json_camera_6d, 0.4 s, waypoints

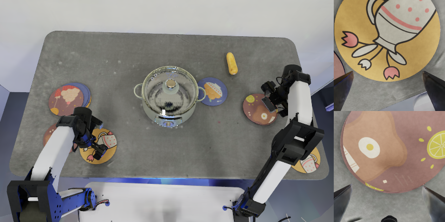R 480 -34 984, 11 31 94, -44 -84 33, 88. L -312 153 886, -8 46 88, 85 49 -18, 88. Camera 944, 3 -39 -92
{"right": {"position": [0.480, -0.034, 0.984], "rotation": [-0.891, 0.451, -0.044, -0.439, -0.835, 0.331], "gripper": 0.088}, "left": {"position": [-0.312, 0.153, 0.886], "rotation": [0.514, -0.741, 0.433, 0.854, 0.489, -0.177], "gripper": 0.088}}

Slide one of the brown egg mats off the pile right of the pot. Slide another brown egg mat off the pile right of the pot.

{"right": {"position": [0.470, -0.048, 0.990], "rotation": [-0.857, 0.513, -0.056, -0.502, -0.803, 0.322], "gripper": 0.088}, "left": {"position": [-0.313, 0.153, 0.886], "rotation": [0.514, -0.740, 0.433, 0.854, 0.489, -0.177], "gripper": 0.088}}
